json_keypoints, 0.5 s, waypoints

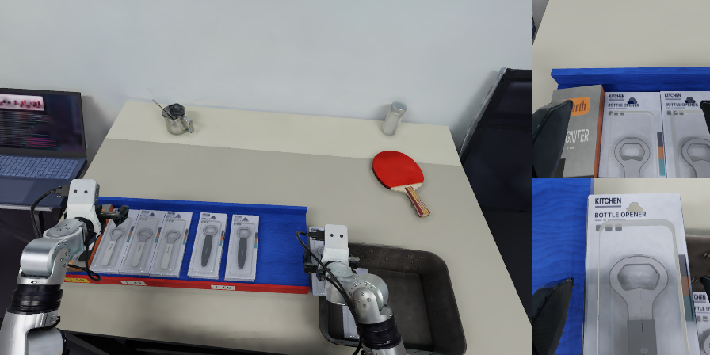R 361 -162 93, 70 3 -72, 4 -100 0, 79. L 382 338 169, 81 8 -58, 6 -100 -7, 79. Camera 23 -37 774, 63 4 -78, 9 -100 3
{"right": {"points": [277.1, -165.5, 179.0, 358.8, -112.6, 93.0, 362.5, -211.9, 92.8]}, "left": {"points": [285.4, 328.1, 239.5, 385.0, 288.8, 166.1, 379.5, 387.8, 172.8]}}

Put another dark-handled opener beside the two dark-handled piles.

{"right": {"points": [278.6, -163.6, 171.7, 360.5, -113.6, 85.7, 364.0, -207.5, 85.8]}, "left": {"points": [285.4, 328.1, 239.2, 385.1, 288.5, 165.8, 379.5, 388.1, 172.6]}}
